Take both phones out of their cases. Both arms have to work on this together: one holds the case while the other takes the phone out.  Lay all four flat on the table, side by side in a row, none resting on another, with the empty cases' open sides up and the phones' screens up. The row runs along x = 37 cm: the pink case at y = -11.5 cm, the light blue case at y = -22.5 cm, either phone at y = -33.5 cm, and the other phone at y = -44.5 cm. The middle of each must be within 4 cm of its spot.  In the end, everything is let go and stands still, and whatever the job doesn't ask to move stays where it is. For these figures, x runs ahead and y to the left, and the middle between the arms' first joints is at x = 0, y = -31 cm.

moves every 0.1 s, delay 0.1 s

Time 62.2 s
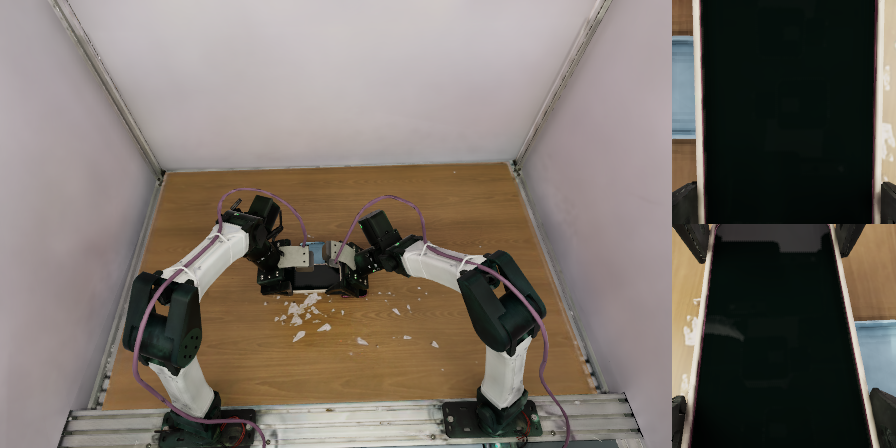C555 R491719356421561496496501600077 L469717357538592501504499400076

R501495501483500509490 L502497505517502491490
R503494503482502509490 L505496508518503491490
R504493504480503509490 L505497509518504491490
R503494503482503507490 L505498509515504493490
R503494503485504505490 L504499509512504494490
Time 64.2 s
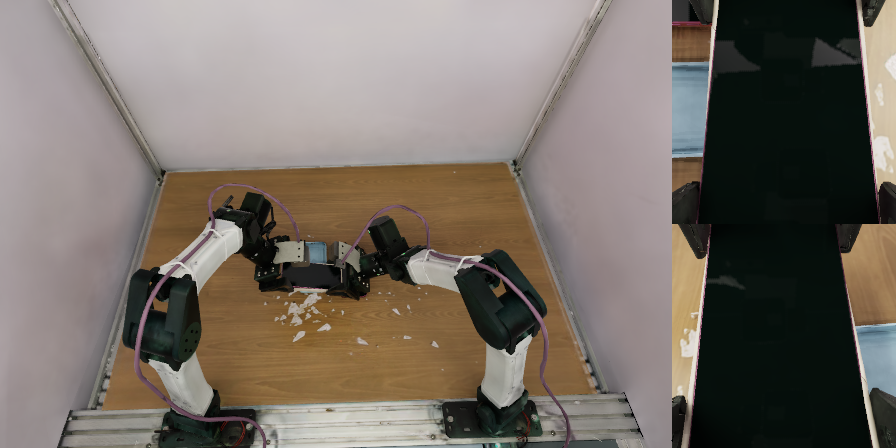C555 R492721357415553498499503600076 L470715359549587498500497400076

R499492500502498489490 L495506498501497513490
R498491501504497493490 L494506498500497511490
R497490501504498496490 L493504499500497509490
R497490502504498498490 L493504499500497507490
R496490502505498499490 L493504499500497506490
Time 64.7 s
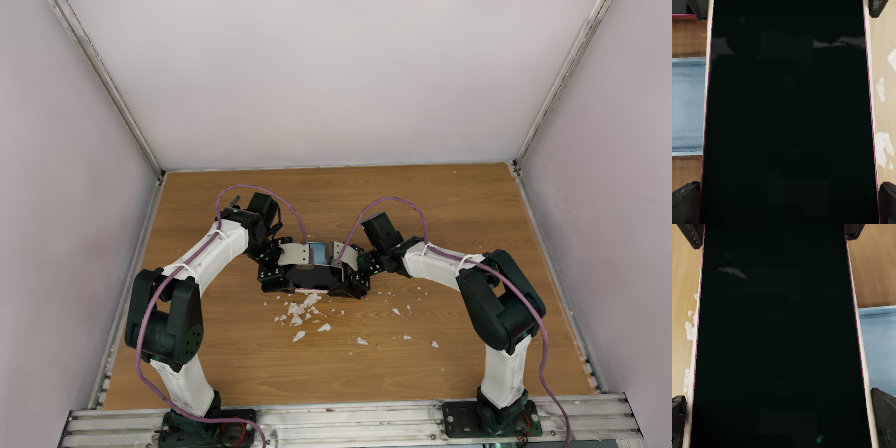C555 R493721356421561496499505600076 L471716358543590498500498400076

R496490503505498500490 L492504500500497506490
R496490503505499500490 L493504500500497505490
R497492502504499501490 L494504499499498504490
R497492502503499501490 L495505499499498503490
R498493501503499502490 L496504499499498502490
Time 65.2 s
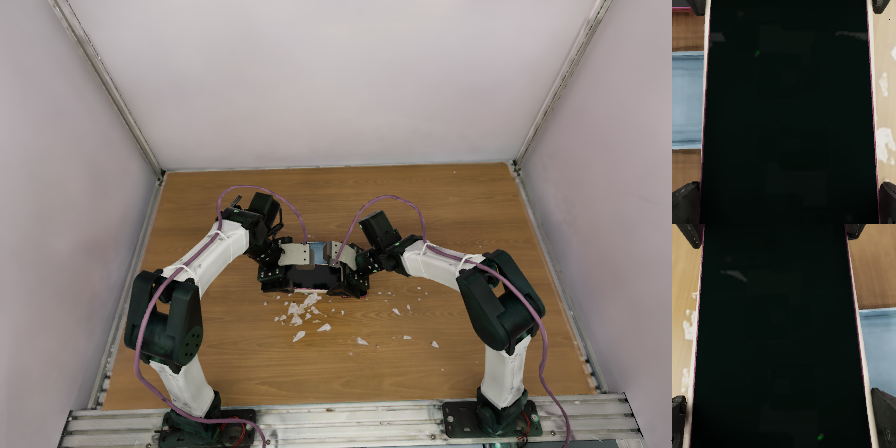C555 R492720356422563496498503600076 L470715358540592500500499400076

R498492502503499502490 L497504498
R498493502502499502490 L498504498
R498493501502499502490 L498503498
R498493501 L498504498
R499494501 L498504498
R499494501 L498504498
R499494501 L498504498
R499494501 L498504499
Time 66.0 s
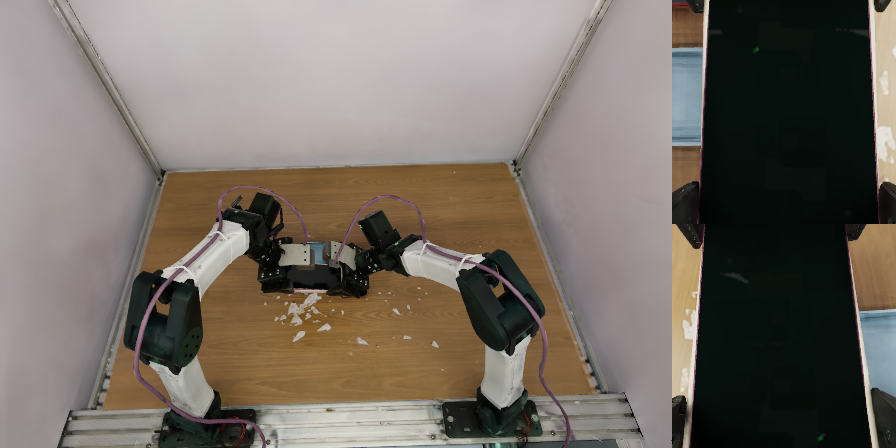C555 R492720357423563496497502600076 L470715358539592500501500400076

R499494501 L498504499
R499494501 L499503499
R499494501 L499503499
R499494501 L499503499
R499495501 L499503499
R499495501 L499503499
R499495501 L498503499
R499495501 L498503499
R499495502 L499503499
R498495502 L498503499
R498496502 L497503500499500501514
R498496501 L496504500499499501513
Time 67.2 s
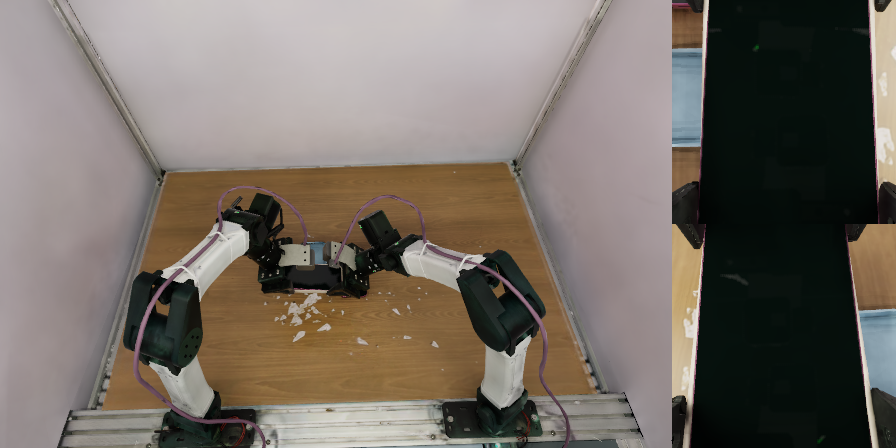C555 R492720356423564496497502600076 L470716358539592500501499400076

R498496502 L496502501499499501512
R499502501 L502496502
R502516500496502497490 L510486502502504493500
R504524497493502495490 L514481502503505490500
R505525497493502495490 L515478503503505488500
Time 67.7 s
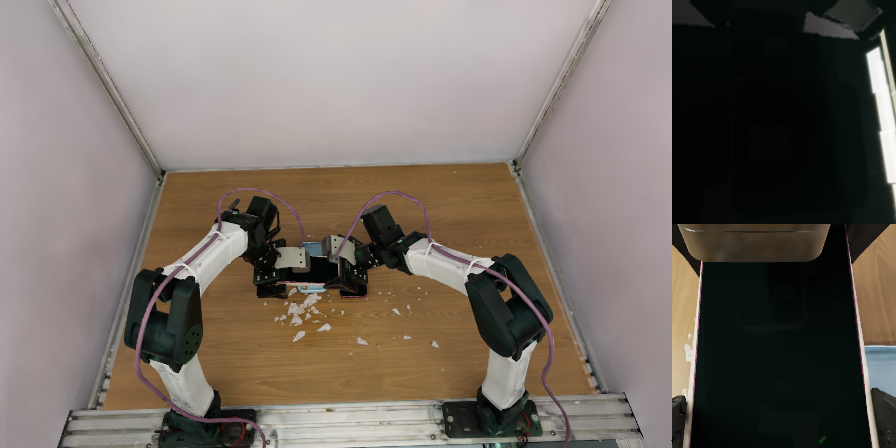C555 R491713358419558499495495600076 L465719358532595499507496400087

R505524497494502495490 L517475502503506486500
R504521497494502495490 L519471502503507485500
R504514497496502496490 L521468501504507483500
R504508498497502497490 L523467502505508483500
R504505498498502498490 L523466504506508483500
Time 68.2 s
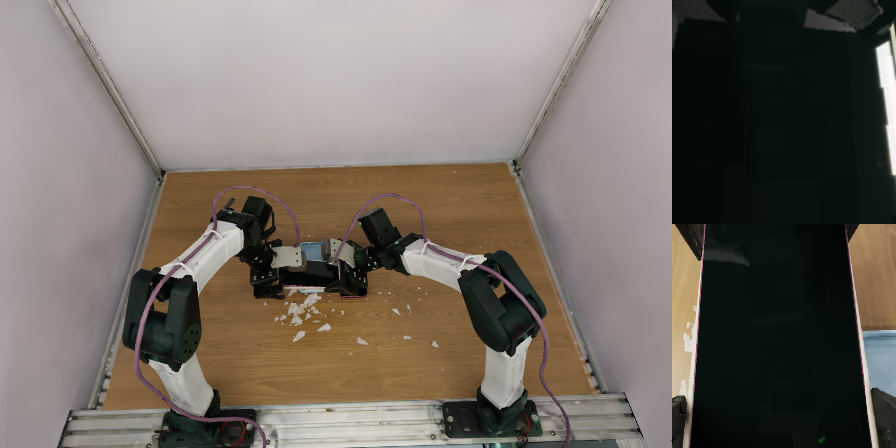C555 R491717357420560497495499600076 L464719357535594497509493401087

R503504498 L523467504507508485500
R503504498 L523468505507508486500
R502503498 L522468506508508487500
R502502498 L522468506508508487500
L522468507508508487500
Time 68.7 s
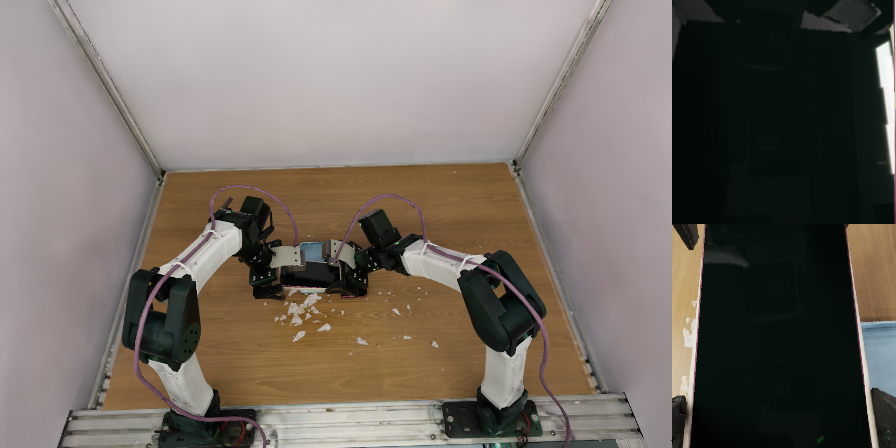C555 R492719357421562497497501600076 L464718357537593496509492401087

L521471506508507487500
R500498500 L517478502505506490500
R499497500 L513489497502504493500
R499497500 L509497498499502495500
R499497500 L505501498
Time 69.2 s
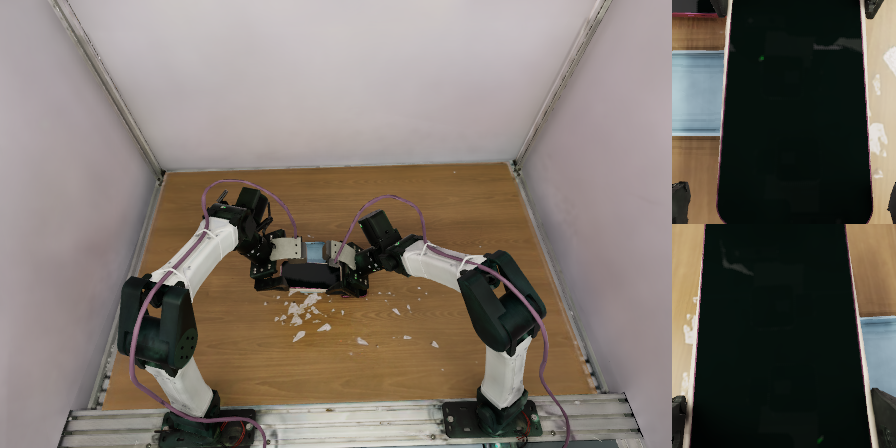C555 R492719357422562497497502600076 L468710359546589501503500400087

R500497501 L503503499
R500497501 L501504499
R499497500 L500504500
R499497500 L499504500
R499498500 L499504500
R500497501 L499504500
R499498500 L499504500
R499498500 L499504500
R499498500 L499504500
R500498501 L499504500
R500498501 L499503500
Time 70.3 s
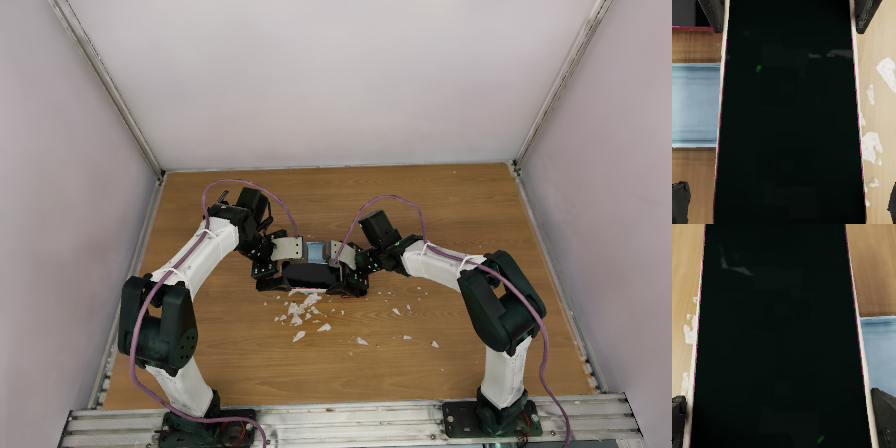C555 R492719357422562497497502600076 L469710359548588500502499400087

R500498500 L499502500
R499498500
R499498500
R499498500
R500498500
R500498501
R500498501
R499498500
R499498500
R499498500
R500498500
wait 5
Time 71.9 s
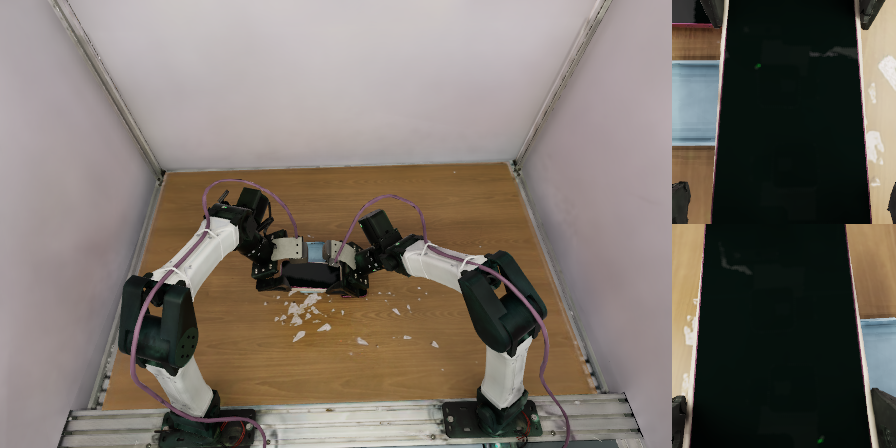C555 R492719357422562497497501600076 L469710359548588500502498400087

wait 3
L500500500500500500460
L500500500500500500460
L500500500500500500460
L500500500501500500460
L500500500501500500460
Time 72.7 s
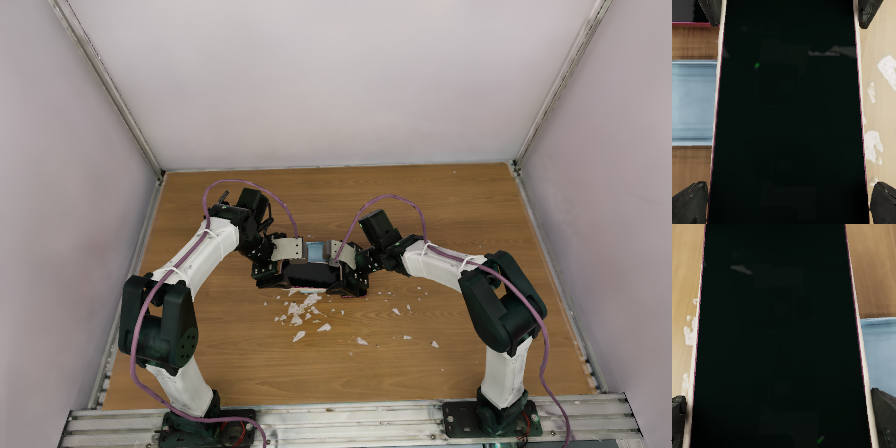C555 R492719357422562497497501600076 L469710359548588500502498400071

L500500500501500500460
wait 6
L499498501
hold
L499498501
L499498501
hold
hold
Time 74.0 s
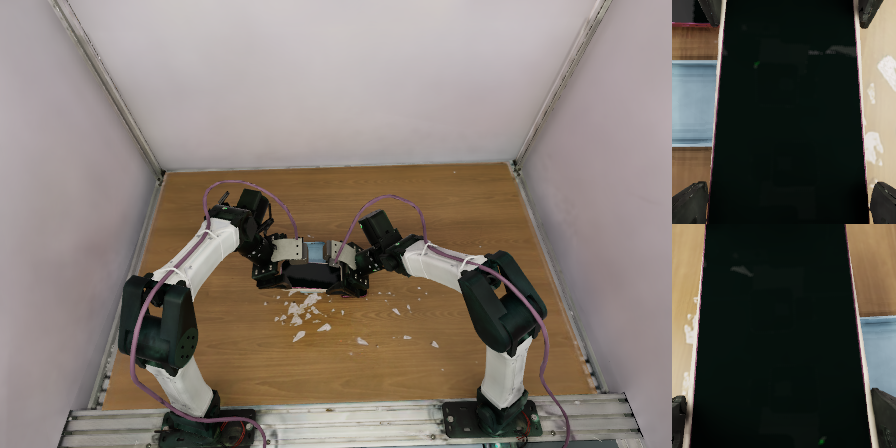C555 R492719357422562497497501600076 L469711358548588500502498400071

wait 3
L500498500500500501490
L500497500500500503490
L499495500500500504490
L497494500500500505490
L493492500499500504490
L489491500499501503490
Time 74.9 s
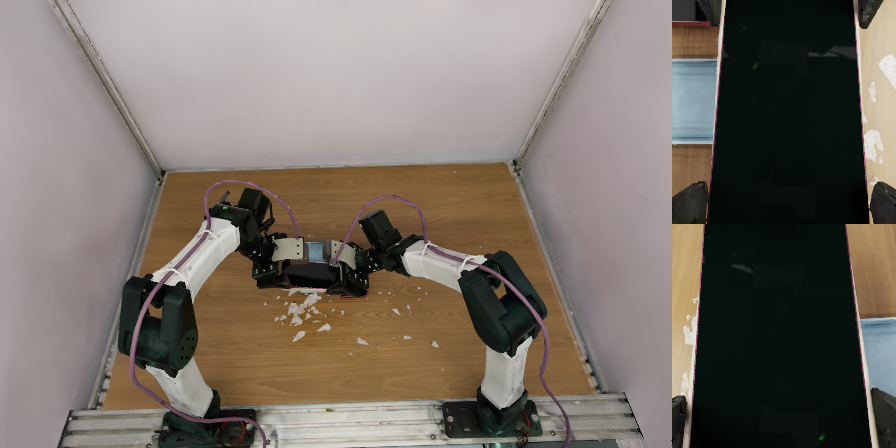C555 R492719357421562497497501600076 L469710359546589500503499400071

R503501500500500498490 L482490500499500499490
R507503500500500495490 L477488500499501496490
R513506500500501490490 L467488500500501489490
R518508499499501486490 L462487500500500483490
R515508500499506484490 L459488500502496480490
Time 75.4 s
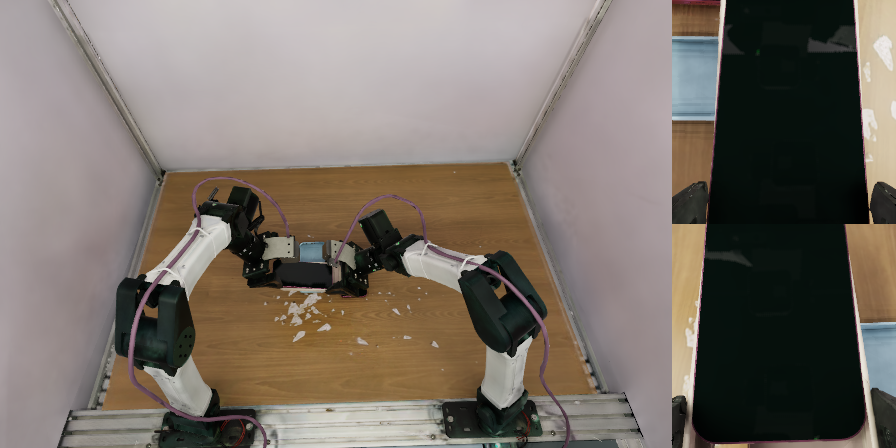C555 R492718357421562497496500600076 L462709358547588499504497400071

R512510499498511484490 L461490499503493478490
R503512499497518486490 L462493499504487482490
R495513500497523489490 L463494500505484486490
R493514500497522491490 L474493502505486489490
R492516503497524493490 L473494504506484492490
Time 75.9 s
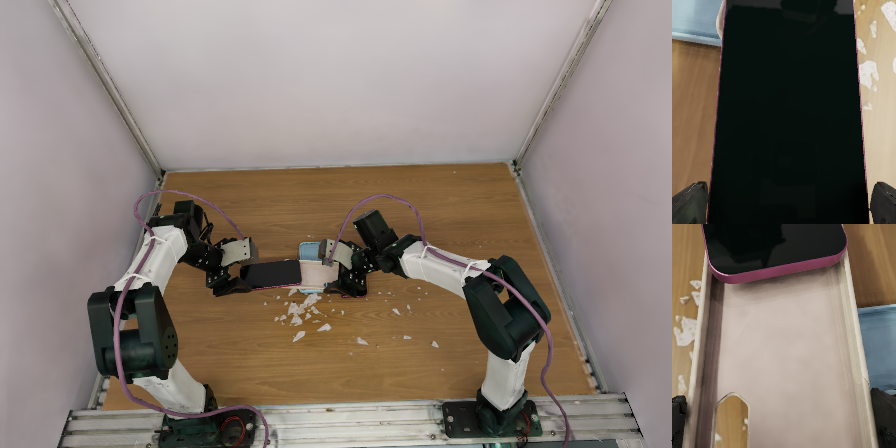C555 R491718356427568505507500600076 L443710356557582507519496402071

R492516507498527494490 L469496507506482492490
R494516507498525494490 L472497506505483492490
R493515509499527494490 L468497505503481492490
R493515512500529494490 L468497504503480492490
R495515514501528494490 L472497502503482493490
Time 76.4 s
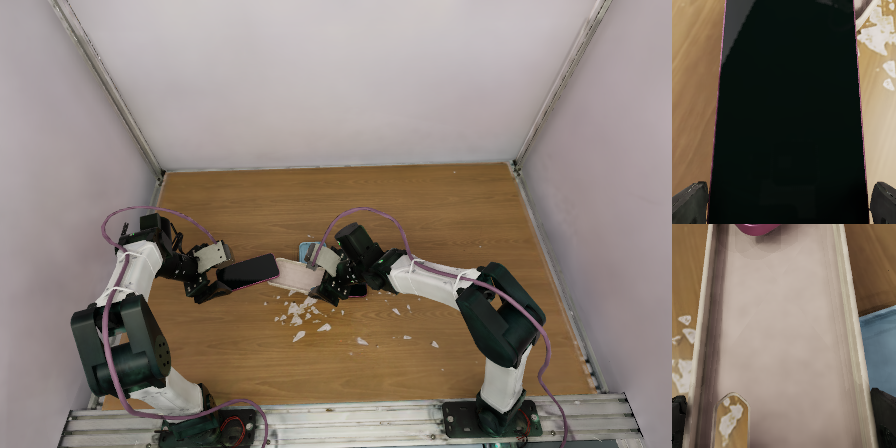C555 R483719354431570517527503596076 L429712356554581522539499408071

R492516515501530495490 L468499502503481493490
R491517517501533495490 L465500503503480494490
R494517519502529495490 L472500503503484494490
R490517520502531495490 L477499503503486495490
R488516521502533495490 L485496504503490495490
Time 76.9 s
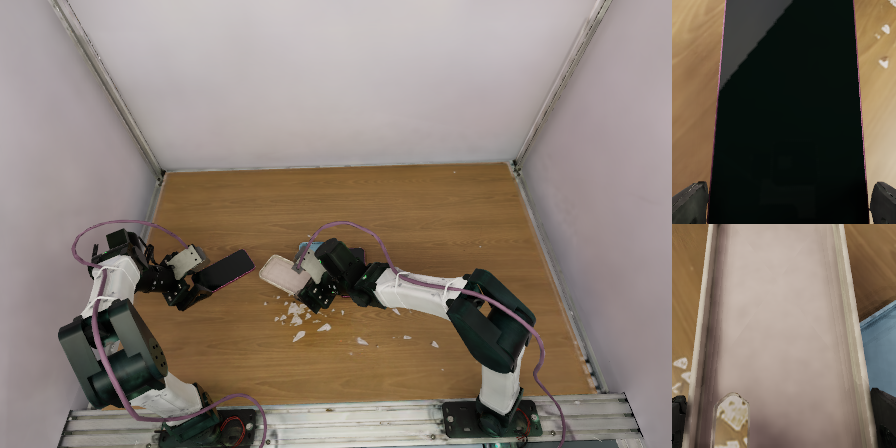C555 R476720352437571531548505587076 L416714354548580535560499420071

R485516522503537495490 L492495504503493495490
R484518518502539494490 L495494503503495495490
R489520517502540493490 L500494503503497495490
R494522518501542492490 L502493503503498495490
R495521517502542492490 L505493501503499494490
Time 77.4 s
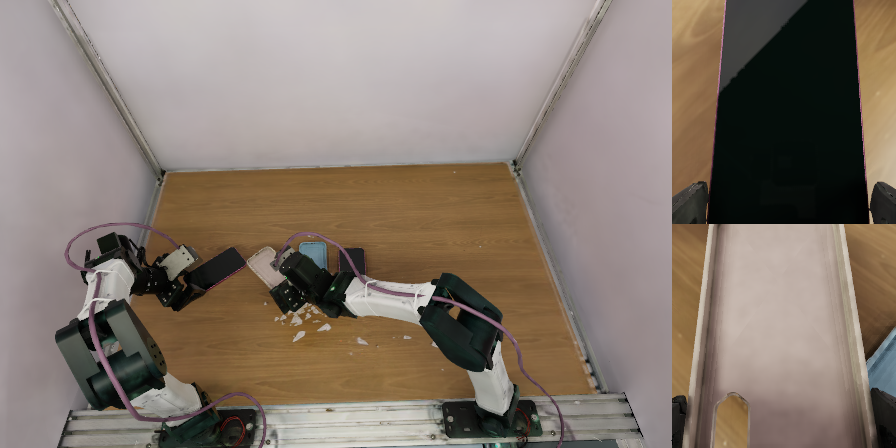C555 R463720354448571548572506569076 L411715355545581539565500424071

R496521515502542491490 L505493501503499494490
R499523513502541490490 L505493501503499494490
R502525511502541488490 L506493502503500494490
R505528509502538488490 L507493502503501494490
R507530506502536487490 L507495502502501495490
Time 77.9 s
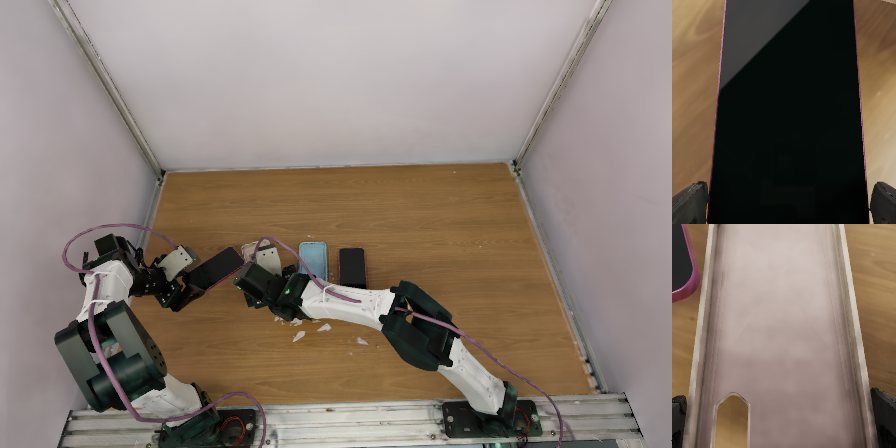C555 R450721358468572562593510536076 L411714355545579540566500425071

R516536502503528486490 L505496501501501497490
R527538503504522484490 L502499500
R535539503504517482490
R531531507506513484490
R525524509507511487490
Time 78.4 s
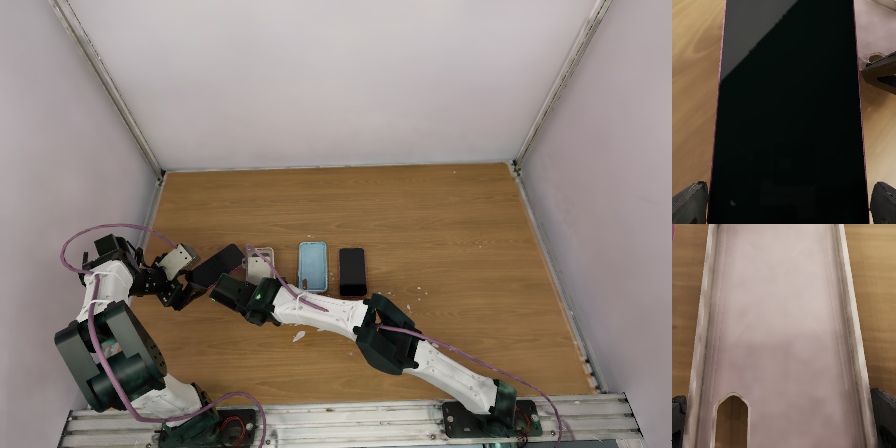C555 R446729357483576563598510515076 L413713355549577542566499425071

R524522509508509487490
R523522509508508487490
R522523509508507487490
R522524508508506487490
R522524508508506487490
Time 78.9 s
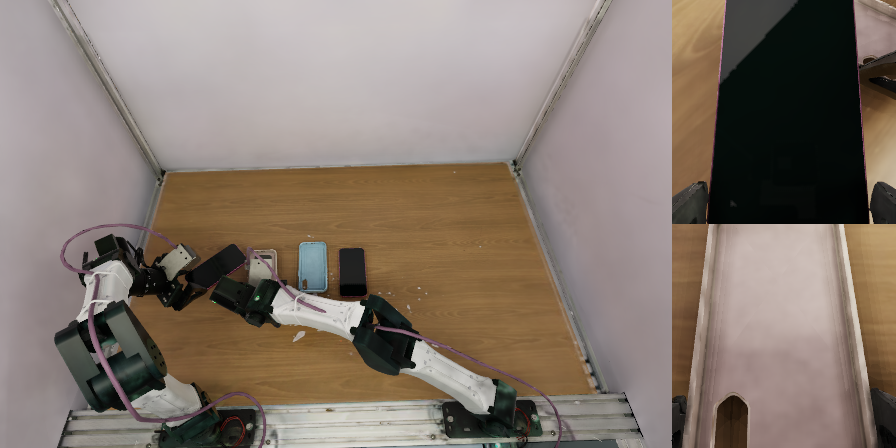C555 R447732357485576563599509512076 L413713355549577541566498425071

R522523508508506487490
R523523508507506486490
R524523507507506486490
R524523507507506486490
R524522507507506486490
R524522507507506486490
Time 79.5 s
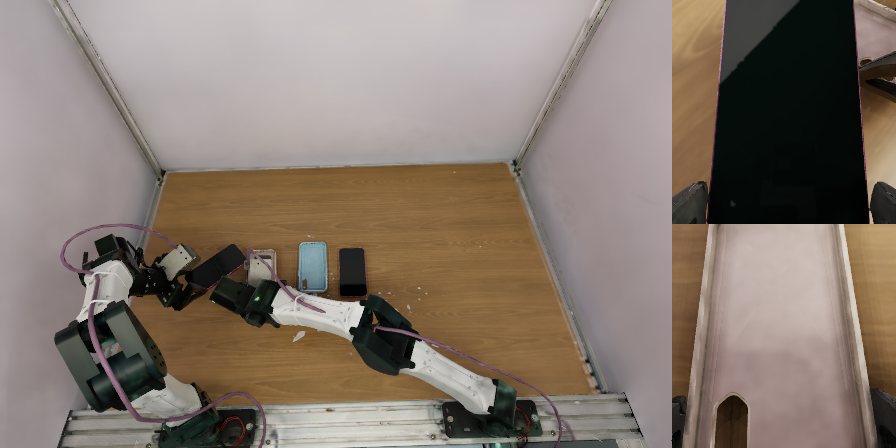C555 R446732358485575564599510512076 L413713355549577541566498425071

R523521507507506487490
R521515506506505488490
R517509504504504491490
R513506502503502493490
R509503501501501496490
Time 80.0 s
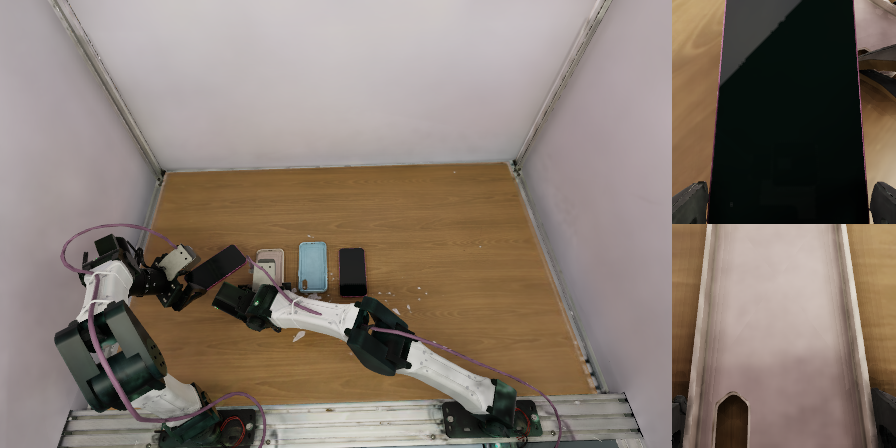C555 R451737359494572569600501508076 L412713355548577541566498425071

R505501500
R502500499
R502500498
R501500498
R502500498
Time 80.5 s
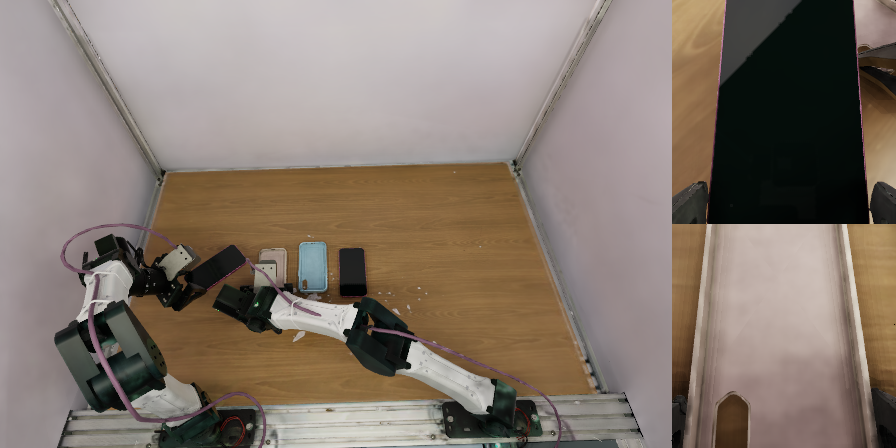C555 R451737360496571570600499506076 L412713355548577541566499425071

R501500498
R500500498
hold
hold
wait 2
R500500499499499499514
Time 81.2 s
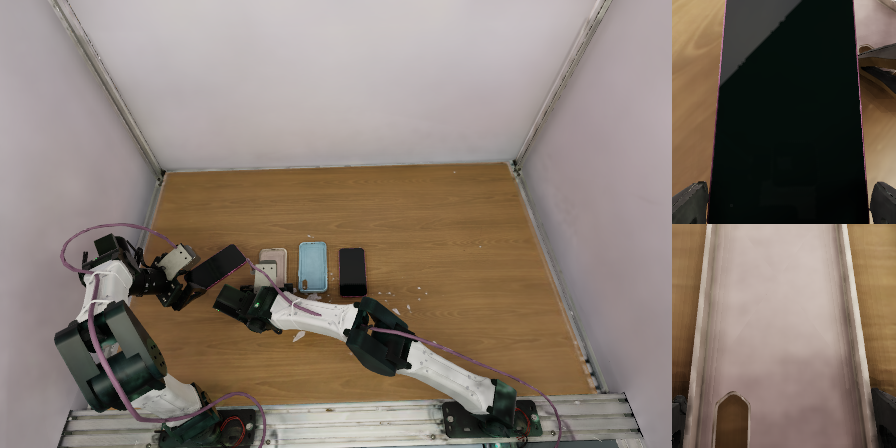C555 R452737360496571570600499506076 L412713355548577541566499425071

R500500498499499499513
R500500499499499499512
R497500499
R497500500
R497500500
R497500500
R497497500
R497494500500500502500
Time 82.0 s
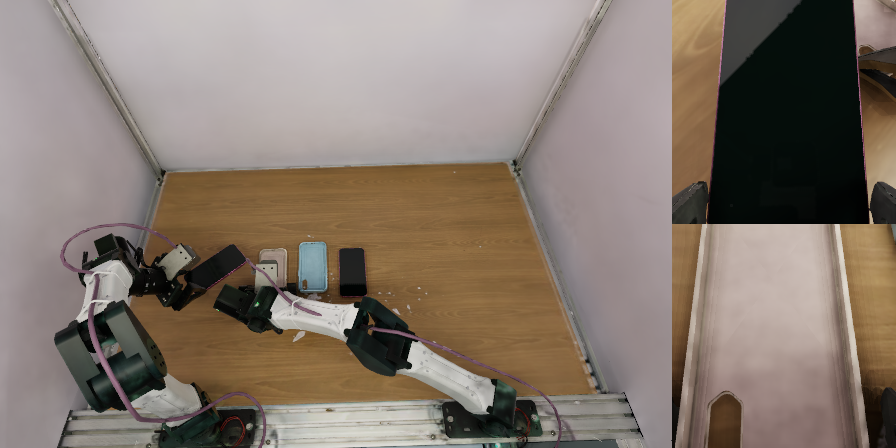C555 R452737360497571570600498507087 L412713355548577541566499425071

R496486502501500504500
R495479503502500505500
R494469502503501506500
R493460500504501508500
R499452497505501508500 L508500500500499500490
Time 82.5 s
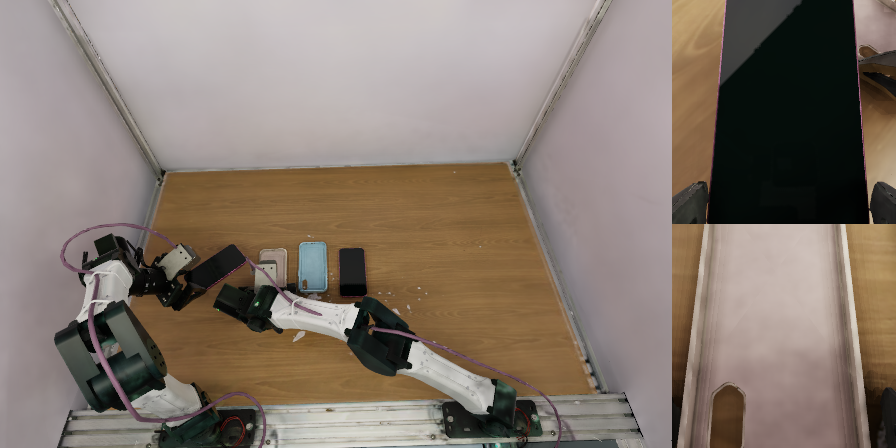C555 R452737358497573568600497508087 L412713355548577541566499425071

R505444496505502509500 L516501501500497500490
R516444498507503509500 L529502501500494500490
R524445501508503511500 L541504499500491500490
R525452504508503512500 L542506496499489500490
R526459509509503513500 L540507499500487500490
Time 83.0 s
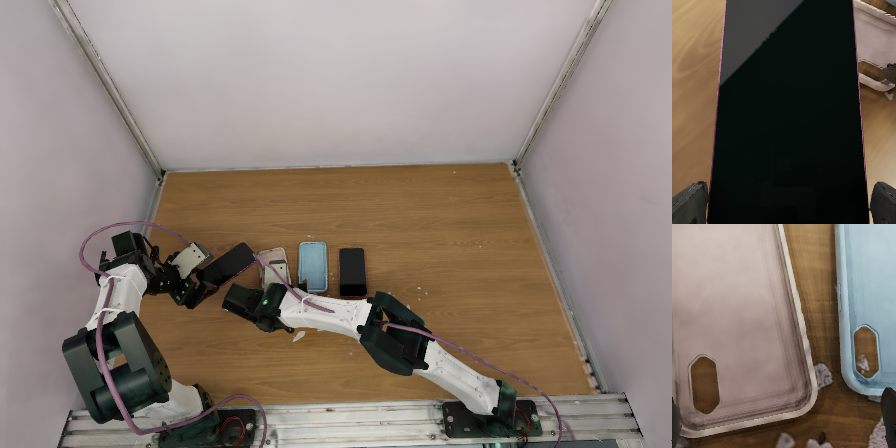C555 R463731354500577564599492510087 L422713355548577542567499426071

R524462514510503514500 L537508503500485500490
R530467518510504513500 L538509505500484500490
R518467519510505514500 L525507506500486500490
R517465520510504514500 L524506507501485501490
R518466518510504514500 L525506508502483501490
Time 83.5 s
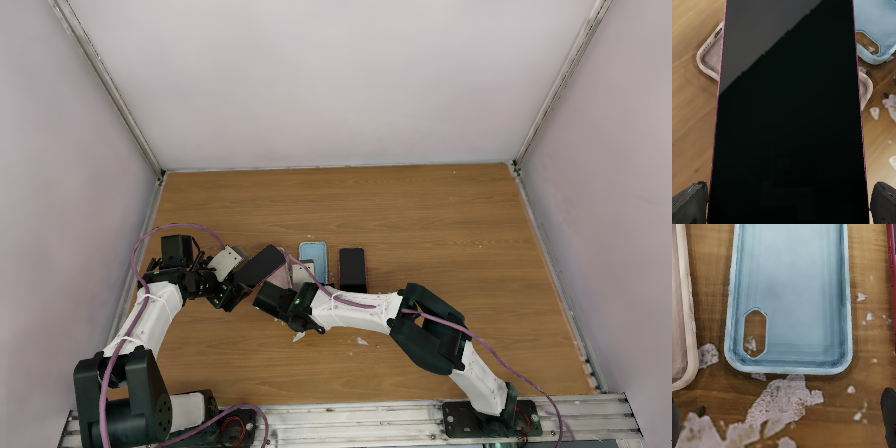C555 R478729353500578563599492510087 L439714355545578544573497431071

R530470515509503512500 L533507507502483502490
R521469516510504512500 L527505506503486501490
R519467518511504513500 L523503509504484501490
R519468518511504513500 L523503511505482501490
R530473515510503511500 L531503510505482502490
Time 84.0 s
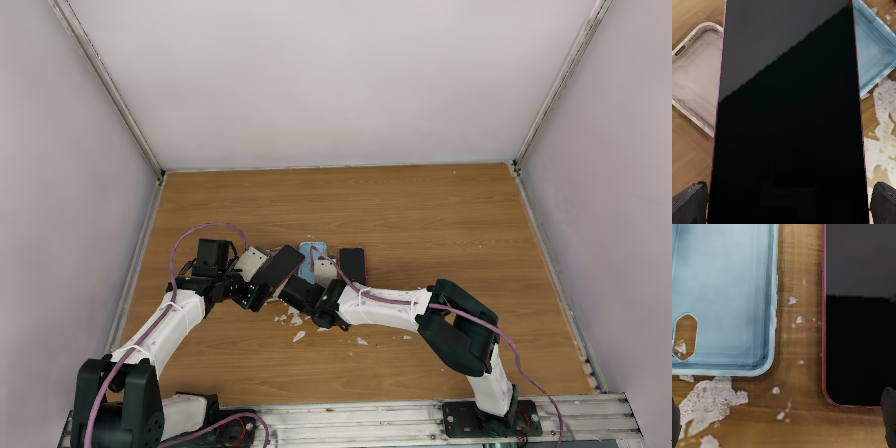C555 R491727353499578562599493510087 L453716355539580546579497439071

R523473517510504511500 L525502509505486501490
R522471518511504511500 L523503512505484501490
R521471518511503511500 L523505515505482501490
R532475516510503510500 L532505515505481501490
R523475517510504510500 L527499515507485500490
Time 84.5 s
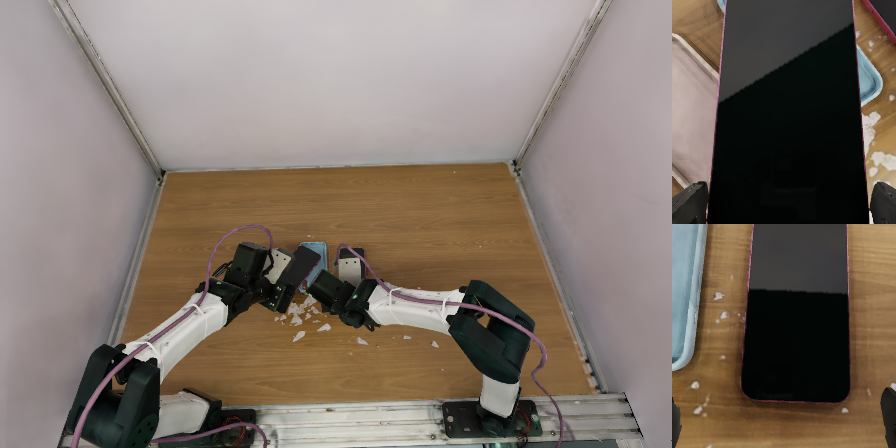C555 R505726353499579561599494510087 L466719354532582548585498447071

R522473518511504510500 L527492521509483499490
R522474517511503510500 L530488525511482498490
R533478515509503508500 L539488525511481498490
R526477516510504508500 L532490520510485498490
R524475518511503509500 L530490519509484498490
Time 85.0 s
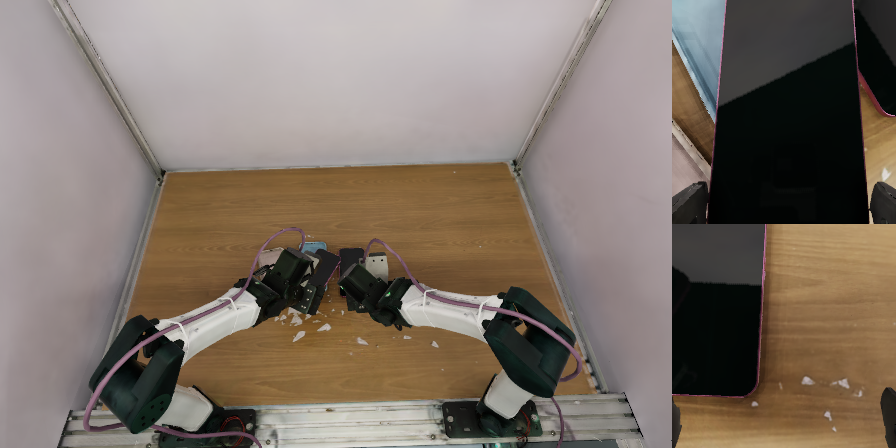C555 R520725354499580559599495509087 L481722354526583550589499455071

R524477517511502508500 L529490520509482498490
R534480515510502507500 L537491521509481499490
R527478517510504507500 L529493515508485499490
R525477518511503507500 L527495513508484500490
R526479517511502506500 L525496513507483501490
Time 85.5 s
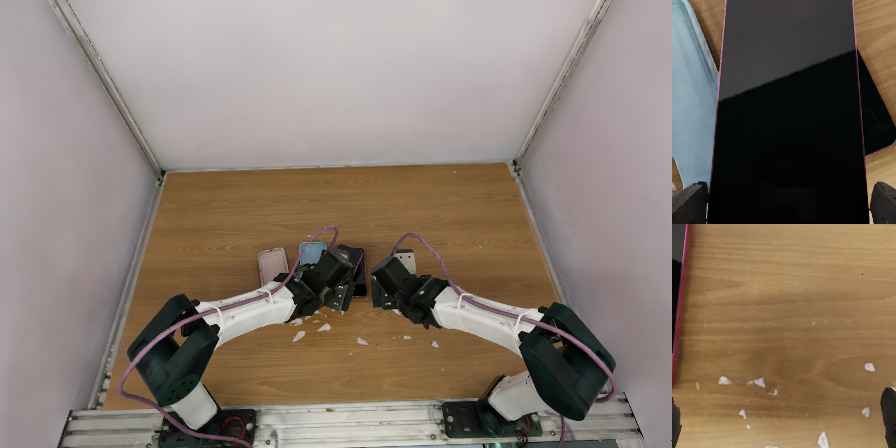C555 R533723355498581559600496508087 L496722356522582554593499464071

R537482516510502505500 L533496516508482501490
R528481516511503505500 L526496513508485501490
R526478518511502505500 L524496511507485501490
R527480517511501505500 L523496512507483502490
R537482516510501504500 L532496514508482502490
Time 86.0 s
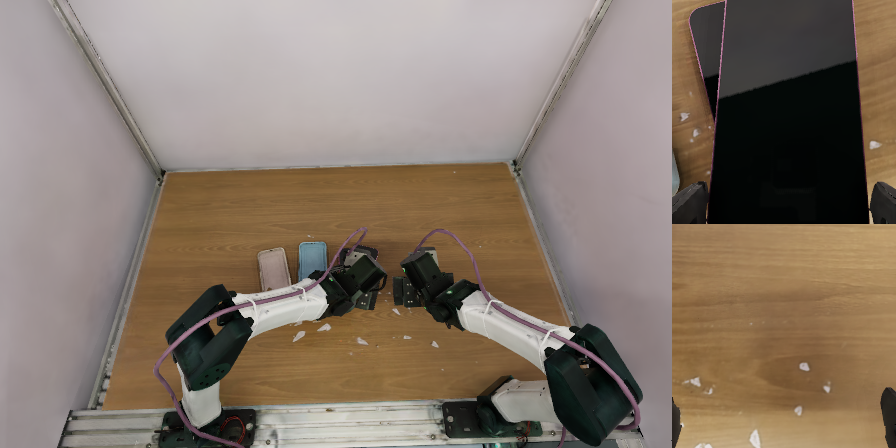C555 R546722355497582558600498508087 L509723357516582556597499474071

R530481517511502504500 L523497512508485502490
R527480517511501503500 L522499507507486503490
R529482517510500502500 L521499508507484503490
R539484515510501502500 L530497512508483503490
R532483515510502501500 L520497512509485503490
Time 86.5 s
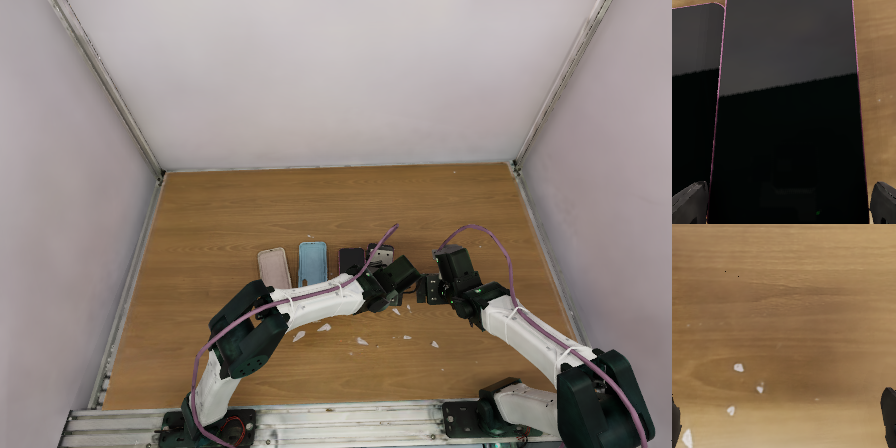C555 R560722356496582557600500507087 L524724359509582557599499486071

R530483514510500501500 L513502507508487504490
R532484514509499500500 L507506507507488505490
R543485514509500500500 L512507511508487505490
R535485513509501499500 L508505512509489504490
R529485513509499498500 L500508508508491505490
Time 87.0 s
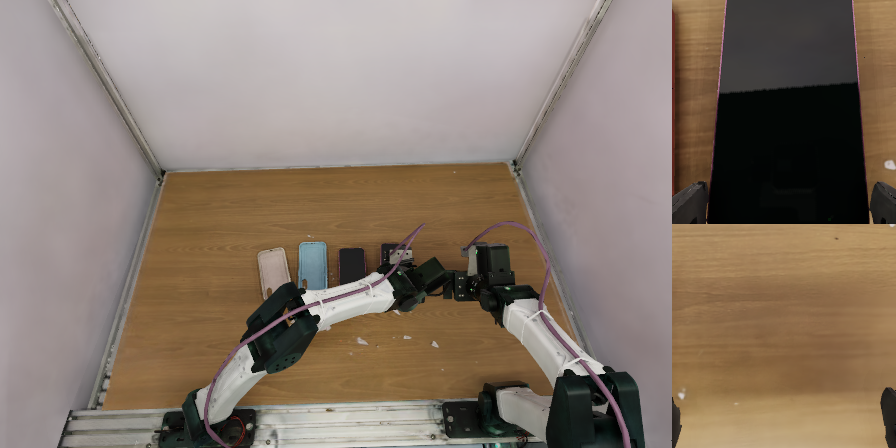C555 R575721357496582557600502504087 L536727360504582557600498495071

R525485513509498498500 L492508506508493505490
R528485514509499498500 L492506510509494504490
R529484515509501498500 L494506512510494503490
R523484516509500498500 L496505512510495503490
R517483517509500497500 L496504512510495503490
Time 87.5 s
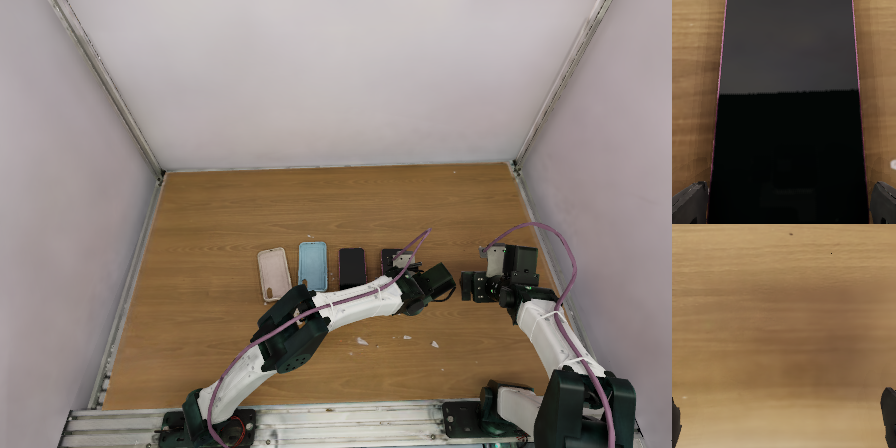C555 R583721356494582556600503506087 L536731359501583556600500498071

R517481519510501497500 L496503512510496503490
R517480520510502497500 L496504510509496503490
R519479520510503497500 L495506510509496503490
R520479521510503496500 L495507509508496503490
R519477522511503496500 L495509508508497503490
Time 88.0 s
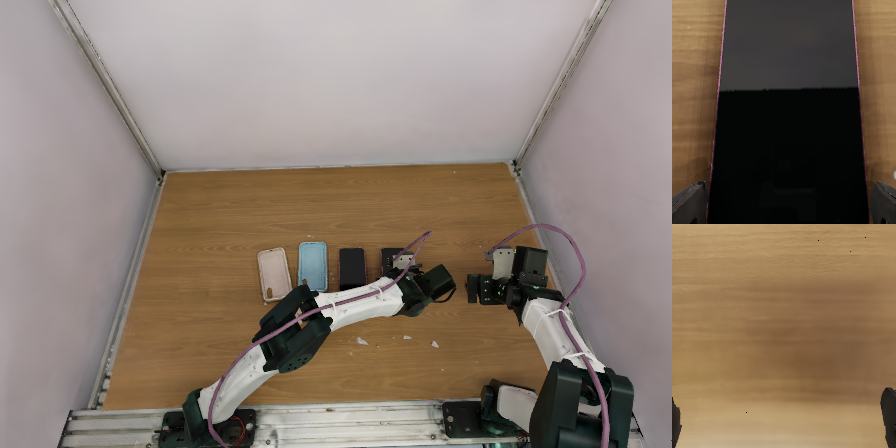C555 R587723355492583555600504508087 L537732360500582558600500499071

R517476523512503496500 L494509508508497503490
R515476523512503496500 L493510507507497503490
R513476523511503496500 L492510506507497504490
R513476523511503496500 L491510506507497505490
R513476523511503496500 L491510506506497505490
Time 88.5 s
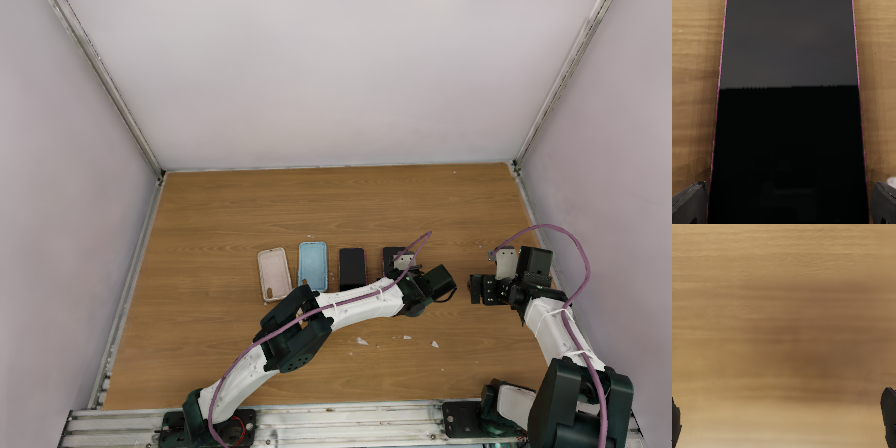C555 R588723355492583555600504508087 L538733360501581559600499500071

R513476523511504496500 L491510505506497505490
R512478521511503496500 L490510505506497505490
R509484517509503497500 L490509505506497505490
R508490511507503497500 L490509505506497505490
R505493507504502498500 L491507504504498504490
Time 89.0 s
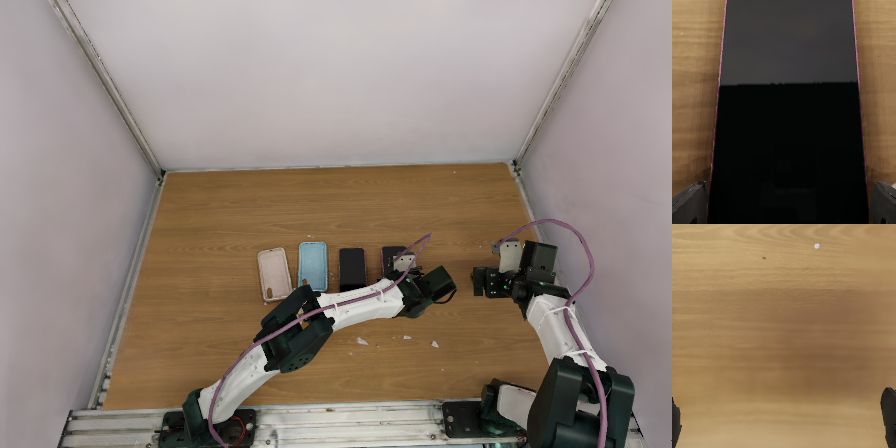C555 R590718359494580560600502508087 L537733361500579561600500500071

R504496504503502499500 L493505502502498503490
R502498502 L494503501
L496502500
L496501499
R499501498 L497501499
